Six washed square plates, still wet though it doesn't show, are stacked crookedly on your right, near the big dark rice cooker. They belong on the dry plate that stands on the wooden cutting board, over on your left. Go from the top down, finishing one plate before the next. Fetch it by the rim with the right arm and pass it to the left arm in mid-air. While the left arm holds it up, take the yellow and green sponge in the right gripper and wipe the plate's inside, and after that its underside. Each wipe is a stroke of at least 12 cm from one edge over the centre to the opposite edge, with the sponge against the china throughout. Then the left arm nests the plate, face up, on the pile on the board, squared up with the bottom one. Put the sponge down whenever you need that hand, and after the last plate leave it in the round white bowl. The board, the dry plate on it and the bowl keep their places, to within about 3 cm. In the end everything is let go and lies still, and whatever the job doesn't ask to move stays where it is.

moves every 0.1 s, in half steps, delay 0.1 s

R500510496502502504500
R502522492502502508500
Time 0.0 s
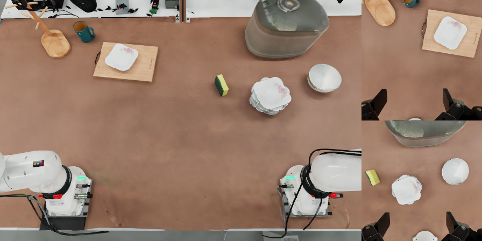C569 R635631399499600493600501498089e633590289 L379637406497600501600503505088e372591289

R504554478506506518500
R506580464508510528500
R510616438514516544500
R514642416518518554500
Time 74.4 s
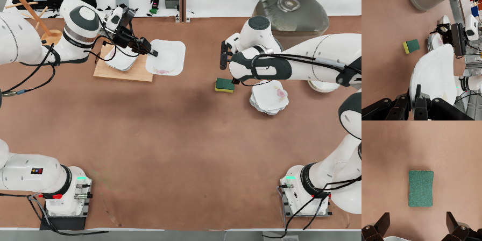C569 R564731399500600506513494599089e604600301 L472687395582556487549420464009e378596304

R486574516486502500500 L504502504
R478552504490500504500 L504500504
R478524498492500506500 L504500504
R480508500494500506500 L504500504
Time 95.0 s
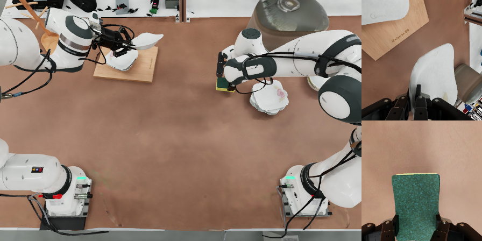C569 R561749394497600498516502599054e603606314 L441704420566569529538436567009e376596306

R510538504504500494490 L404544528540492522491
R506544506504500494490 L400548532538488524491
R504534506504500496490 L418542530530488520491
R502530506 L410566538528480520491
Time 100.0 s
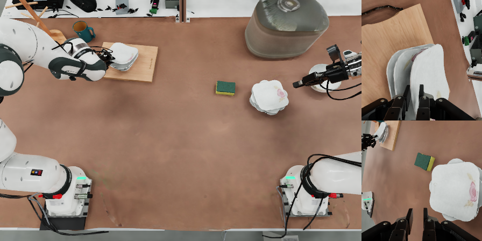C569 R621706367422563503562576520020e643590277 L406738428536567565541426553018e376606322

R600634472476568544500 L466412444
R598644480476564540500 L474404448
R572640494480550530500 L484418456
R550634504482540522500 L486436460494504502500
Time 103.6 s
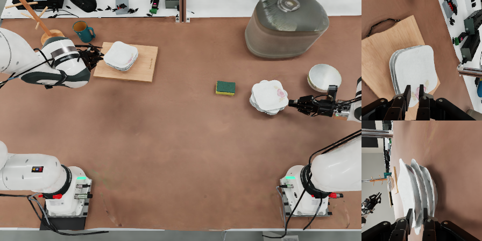C569 R628742366415540535535592479020e644604320 L400719420538567564541426553018e373595304

R472494500
R482498496
R486496494
R488496494
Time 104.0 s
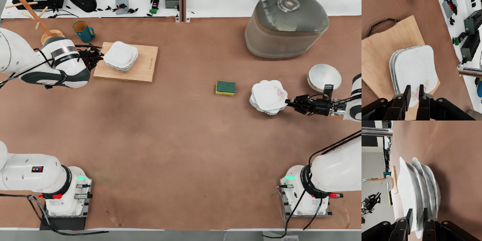C569 R626742367416540535535591479020e643604320 L400719420538567564541426553018e373595304

R488496494
R488496494
R488496494498502500480
R488496494498502500480
R488494494500502500481
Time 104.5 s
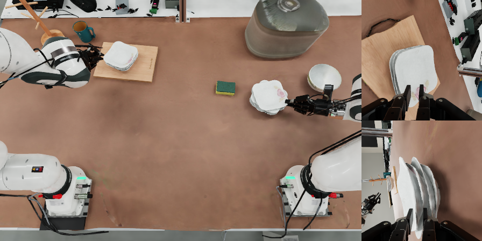C569 R626742367416540536535591479007e643604320 L400719420538567564541426553018e373595304

R490494496500500500493
R492494496500500500493
R492494498500500500493
R494494498
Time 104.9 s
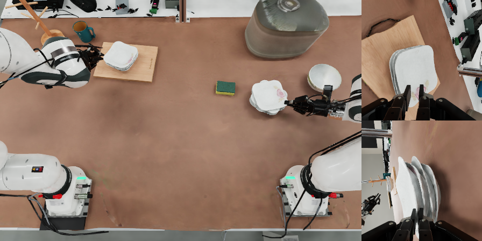C569 R625742366416541536535591479007e643603319 L400719420538567564541426553018e373595304

R496496498
hold
hold
R504494502 L512494498500506500514
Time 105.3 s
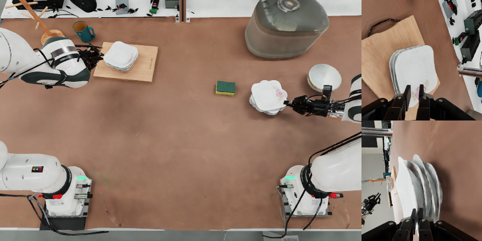C569 R624741366416541536535591479007e642603318 L400719420538567564541426553018e373595303

R504488502 L524490496500512500514
R502468502 L554474492498528498514
R500448502500498502493 L582462486496542496500
R484418506500492502493 L620444477496560494500
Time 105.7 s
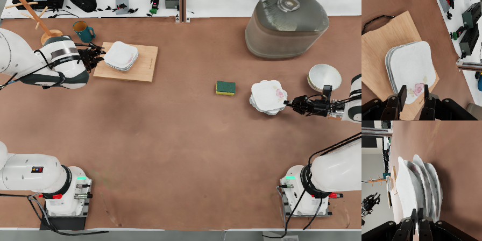C569 R624740366416541537535591478007e642601315 L406716420545567559547426548032e374595302

R468392506500486502493 L644432469496572494500
R436372512500478502493 L660424465496580492500
R412360518500470502493 L664422465496584494500
R388354522500464500493 L666420475496586494500
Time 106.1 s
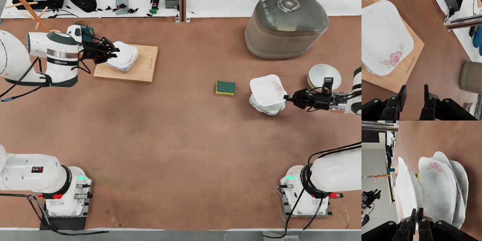C569 R616726369413540529535592481007e641595302 L429705413568565534560424526032e374593299

R374356523500458498493 L668422483496586494500
R366366525500456498493 L670426493496588494500
R366374531500454496493 L672436501496588494500
R366394539500452496493 L672444511494588494500
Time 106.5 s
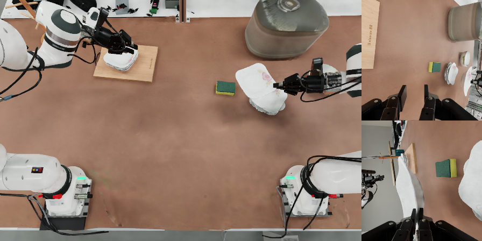C569 R594704372408537512536593489007e639590287 L454689405577564498564423496032e376596303

R362408545498448496493 L674450517494588492500
R352428549498444496493 L666460517492578492500
R346446553496442496493 L660468515494570492500
R342466559494440494493 L644486507494552494500
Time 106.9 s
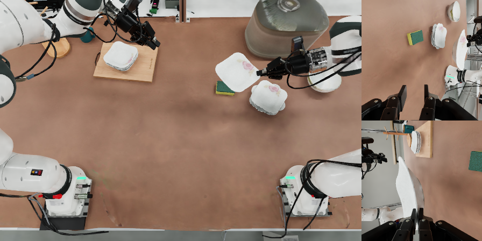C569 R570688376407537491537593500007e635590287 L479678399570562464555421471032e381604318

R340482563494438494493 L632496499496538494500
R358496563494444494493 L604510494496522496500
R378504561494450494493 L580516490496510498500
R418514552492462494493 L550516498
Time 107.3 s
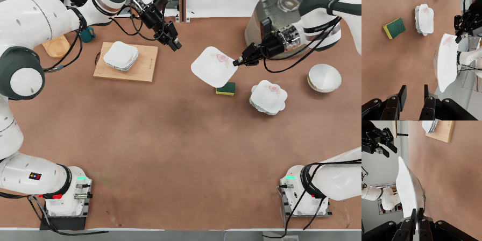C569 R545681381413537469536593510007e626594300 L498677393564560451548420464032e388613328

R448516544494470494493 L528514506
R480518534494480494493 L514512520
R498516524494486494493 L508512528
R508516516494488496493 L506512530
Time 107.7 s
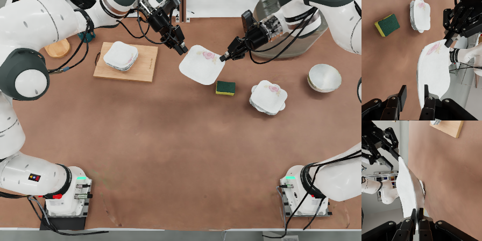C569 R538681385416538461536592512007e621598308 L501678391563559450547419464032e390615328

R510516512494490496493 L506512530
R510518512494490496493 L506512530
R510518512494490496493 L506512530
R508518516496492496493 L504512526
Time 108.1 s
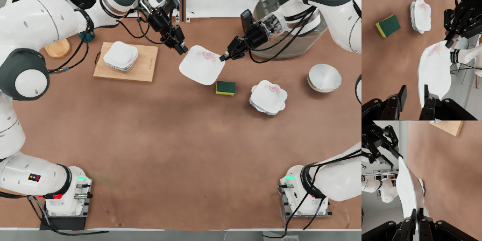C569 R538681384417538459536592512007e620599310 L501678392563560451548420464032e390615329

R504514518 L504508520
R500508516 L502506512
R496500510 L500500506
R496496502
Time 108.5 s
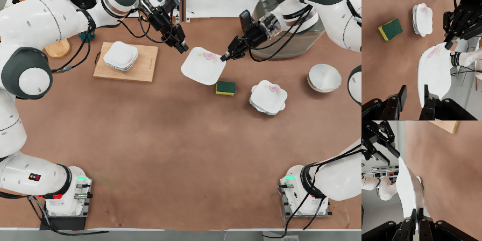C569 R539683386419538457537592512007e619600313 L502680394564559451548419465032e391617331

R498492496 L498496496
R500494494 L498496494
R502494494 L496498494
R502496494 L496500494
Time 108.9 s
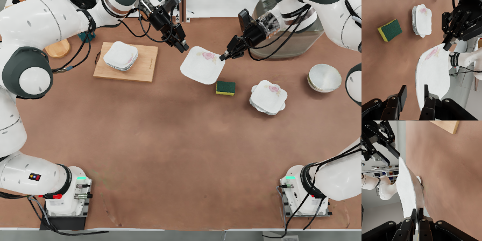C569 R539683387419539456537592512007e619601314 L502679395564559451547419465032e391618331

R502496496 L496500496
R502496494 L496500496
R502496494 L496500496
R502496494 L496500496
R502498494 L496500496
R502500494 L496500496
R502502494 L496500496
R502502496 L496500496
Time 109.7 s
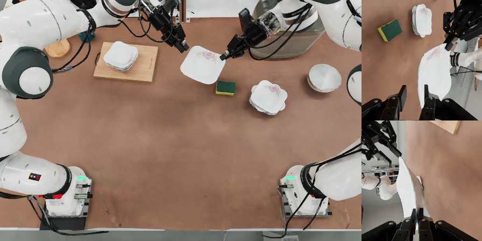C569 R539682386419539456537592512007e619601313 L502679395564559451547419465032e391618331

L496500496
L496500496
L496500498
R498502504
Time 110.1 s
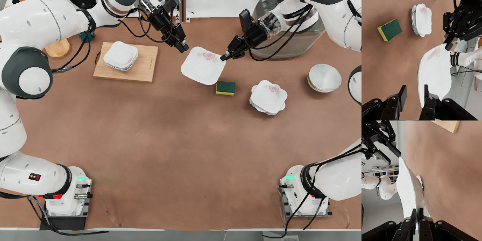C569 R539682386419538456537592512007e619600313 L502679394564559451547419465032e390617331

R498502504
R498502504
hold
hold
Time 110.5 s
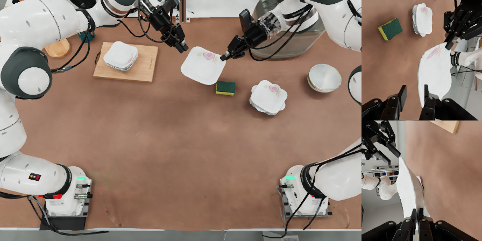C569 R539683386419539457537592512007e619600313 L501679394564559451548419465032e390617331

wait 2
L506504494
L510506490
L522514478502498498500
L536522468504496498500
L550528462504494498500
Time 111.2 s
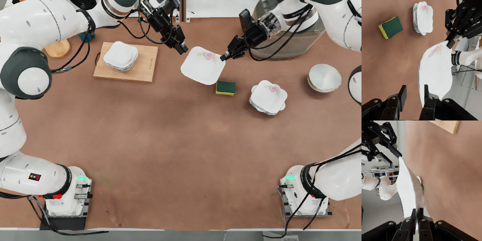C569 R539683386419539457537592512007e619600313 L502681392563560451549420465032e391616330

L556532458504494496500
L552528466502496496500
L546522474502496494500
L536512486502496492500
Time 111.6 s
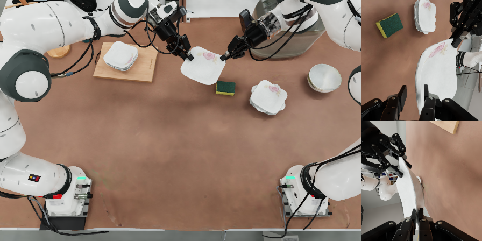C569 R539683386419539457537592512007e619600313 L507686387562562452550421464032e392615328

L530504494500496492500
L524498498500496492500
L522494502500496492500
L524492504500496490500
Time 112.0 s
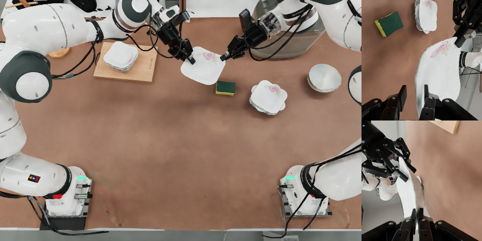C569 R539683386419539457537592512007e619600313 L509688385562562452551422464032e393615328

L524492502500496490500
L522492502500496490468
L522492502500496490468
L518494502502498492468
L512496500502498496483
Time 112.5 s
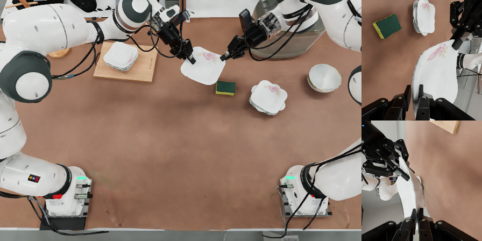C569 R539683386419539457538592512007e619600313 L510688385564560453549420465010e393615328

L508498500502500498490
L508498500500500498490
L508498500500500498490
L508498500
L508496500
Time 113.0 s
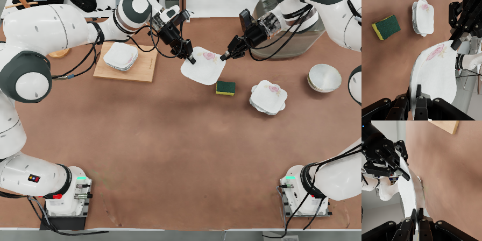C569 R539683386419539457538592512007e619600313 L510688386565560453549420465010e393615328

L508496500
L508496500
R498500498500500500523 L508496500
R498500498500500500523 L508496500
R498500498500500500523 L508496500
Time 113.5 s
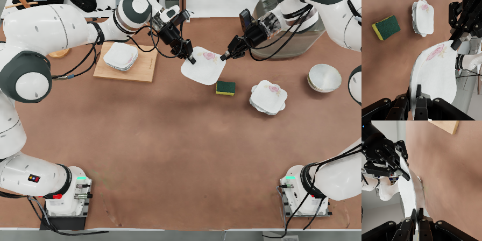C569 R539683386419539457537592512018e619600313 L511687385565560454549420465010e393615327

R500500500498500500512
L490500506
L486500510
L486500510
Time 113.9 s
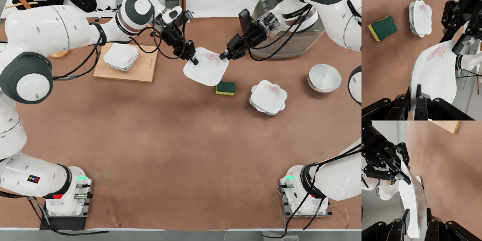C569 R539682386419539456537592512030e619600313 L513687384565560454548420465010e394615327

L488500508
L492500504
L496500500
L498500496
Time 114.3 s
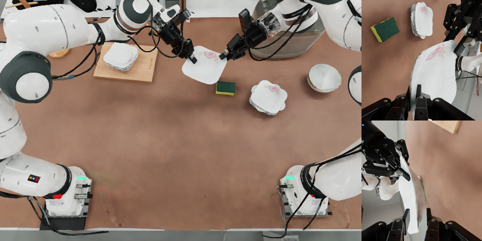C569 R539682386419539456537592512030e619600313 L512687386566560454549420465010e393615328

R506500504 L500502496
R512496506
R526496514502498498500 L490504504504496498490
R540494522504496496500 L480504508506490496490
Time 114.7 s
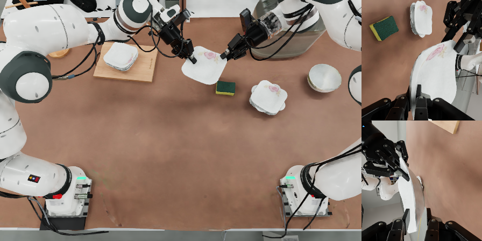C569 R540682387418538457537592512030e620600313 L511687385565559453548420465010e393614327

R560512530518486488540 L452502518514478490490
R576532534528474480540 L426500522520468486490
R580570534546458470540 L400498518526460484490
R578598532558444462540 L384498509528456486490
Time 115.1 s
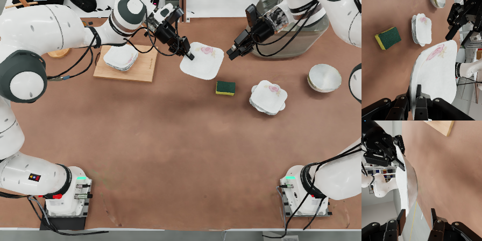C569 R550684390425549455542587525056e620601314 L507687393575556465545417466010e389610324

R566624530568436454532 L394500496526462492490
R552638530576430450521 L410504486520470498490
R534642520580428450508 L440506478514480504490
R522638512580424450500 L464506480508488504490
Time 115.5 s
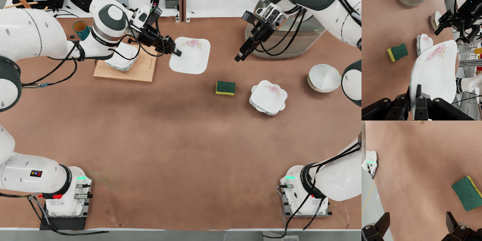C569 R560703395455579459546560565088e616602315 L494686394582554482546418465010e383602315

R514636496578426452500 L480504484506492504490
R512632484574428454500 L486504490506494502490
R512622476564438462500 L488502494506494502490
R512610472554444470500 L486502494504494502490
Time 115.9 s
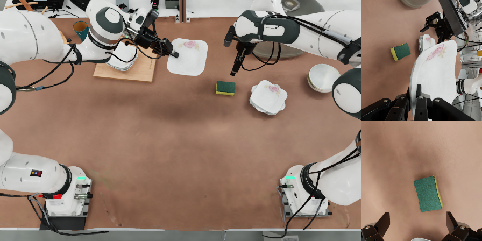C569 R560726397489598484530519594088e609602312 L494687394582555484547419465010e382600312

R516588476536460480500 L488500490504494502490
R516570482524472488500 L488498490
R512546492516482494500 L492496492
R506534500510488496500 L496496496
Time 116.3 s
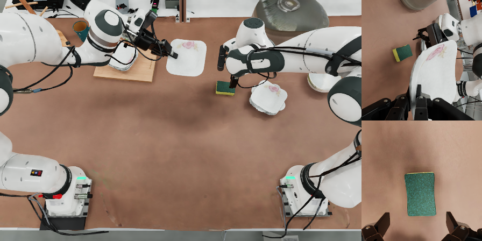C569 R562739394499600496517504598088e606603310 L492687392582556487548420464010e382599310

R502518502508490498500
R498508502506490498500 L502500504
R496502502506490498500 L504502506
R496498500506490498500 L504502504
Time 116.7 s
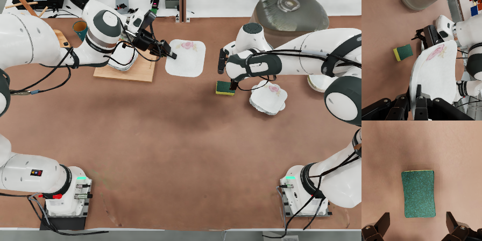C569 R562742394499600497517503598088e605604311 L491687392582556487549420464010e382598308

R496498500506490498500 L504502504
R496498500506490498500 L504502504
R496500498504492500500 L504502504
R500500496504494500500 L504502504
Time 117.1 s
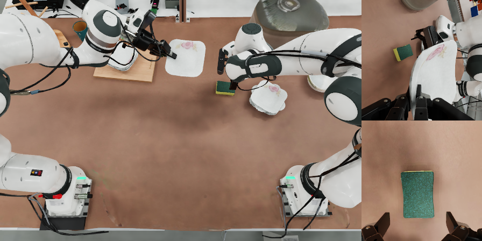C569 R561742394500600499514501599088e605604311 L491687392582556487549420464010e382598308

R504500496 L504502504
R506498496 L504502504
R504496498 L504502504
R502494498 L504502504
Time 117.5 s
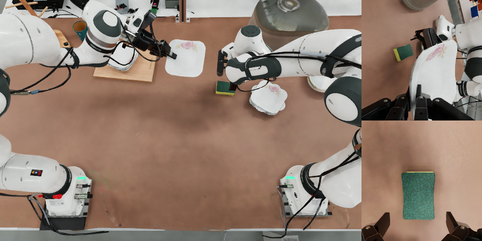C569 R562743394500600500513500599088e605604311 L491687392582556487549420464010e382598308

R502492500 L504500504
R502492500 L504498504
R502492498 L504498502
R502494496
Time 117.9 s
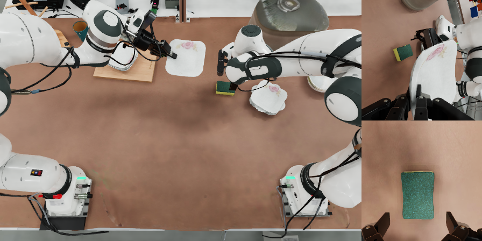C569 R562742395500600500512500599088e605603311 L492687393582555487548420465010e382599309

R500498496
hold
hold
hold
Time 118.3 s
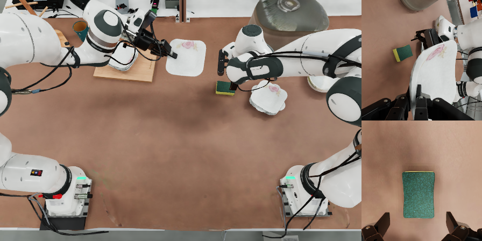C569 R562742394500600500512500599088e605603310 L492687393582555487548420465010e382599309

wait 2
R500512500
R500522500
R500550500498502500500
R498574502
R496588508
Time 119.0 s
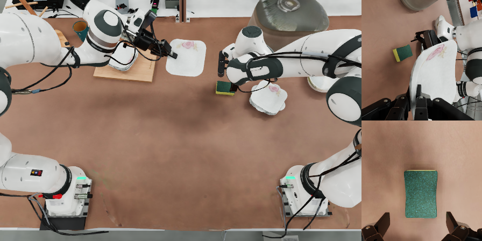C569 R562744393500600499512501599088e605604311 L492687393582555487548420465010e382599309

R494594510500504500500
R492578512
R488560512
R486536514
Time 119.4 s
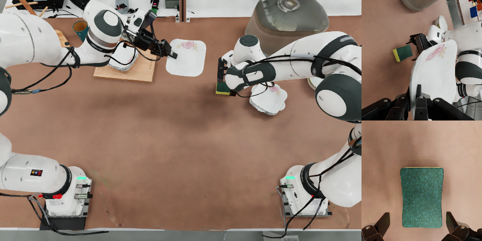C569 R564755392502600499512500599088e602607315 L492687393582555487548420464010e382599309

R484522516500504504500
R484514518500504504500
R484514518500504504500
R484514518500504504460
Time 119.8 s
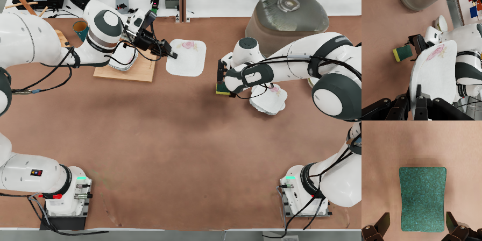C569 R564756392502600499512500599088e601608316 L492687392582555487548420464010e382599309

R484514518500504504460
R484514516500504504460
R488514512500502502460
R492512508500502502460
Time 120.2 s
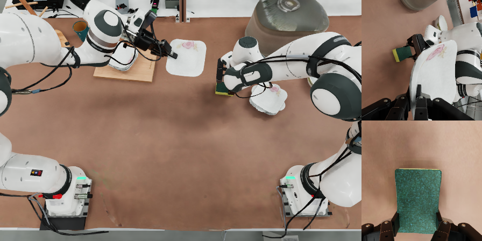C569 R562756393500600500514500599054e601609317 L492687392582555487548420464010e382599309

R496508504500500500460
R498508500500500500460
R500508500500500500460
R500508498
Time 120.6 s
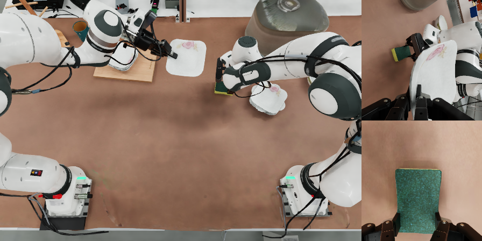C569 R562756394500600500514500599054e601609317 L492687392582555487548420464010e382599309

R500508498
R500508498
R500508498
R500498498
R500488498
R498460494502500506490
R496430490502500512490
R488382472506500532490
R486338454508502550490
R490318430510502564490
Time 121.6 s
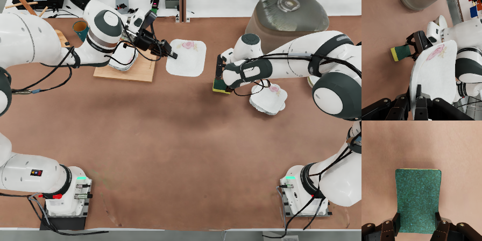C569 R556749395486599501515501599054e605606314 L492687392582555487548420464010e382599309

R508338424510500554490
R514348412512500554490
R514382418510500544490
R500366406512500550490
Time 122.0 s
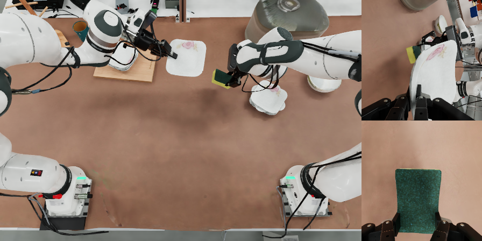C569 R554730390458591506516501599054e616596303 L492687392582555487548420464010e382599309

R488340392510498556490
R481312380508498550490 L510500498
R481292374508498540490 L520500496
R481290370506498524490 L548500494
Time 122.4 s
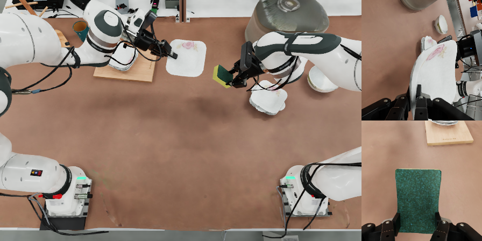C569 R548707380434575510516500599053e626591283 L493687392582555487548420464010e383599309

R477296364502500514490 L574500492
R467326374 L594498492
R460358390 L606496494
R458406416 L592496500
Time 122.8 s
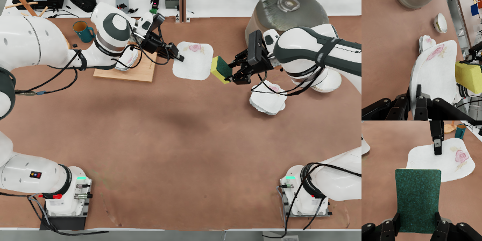C569 R539677367428568512516499599053e634590262 L503687388582556487549421462010e385600310

R456444440496500492490 L572498508
R466474464496500492490 L542500514
R472488480496500494490 L522498518
R488496490496502494490 L512498518
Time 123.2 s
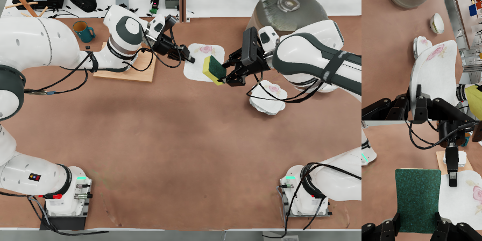C569 R532670360428569511515499599053e636591255 L511688387582555487548420463010e388602312

R498502494496502494490 L510496514
R502502494498502494490 L508496512
R504500494498502494490 L508496512
R504498492498502494490 L508498510
